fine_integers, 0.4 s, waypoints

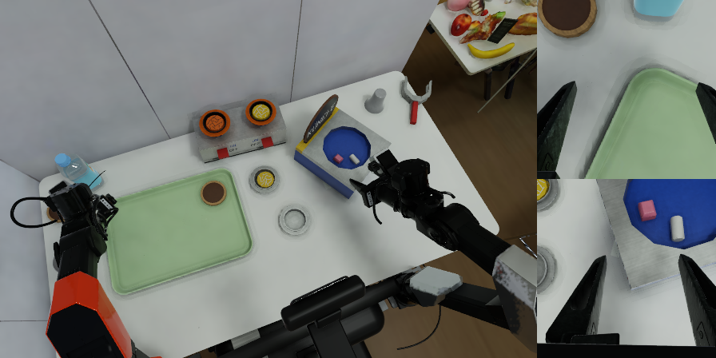R 288 -267 152, 75 16 -64, 21 -98 0, 54. L 459 399 100, 60 25 -76, 39 -92 0, 92. Camera 91 58 903, 34 -13 -93, -35 -94 0
28786,-26655,15204,-27549,-2844,-12802,5415,45910,39855,9973,-27658,-5591,-10244,9233

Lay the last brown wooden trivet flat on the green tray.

28789,-26653,15209,-27541,-2840,-12818,5412,52803,50758,8483,-25389,-10091,-9284,9326
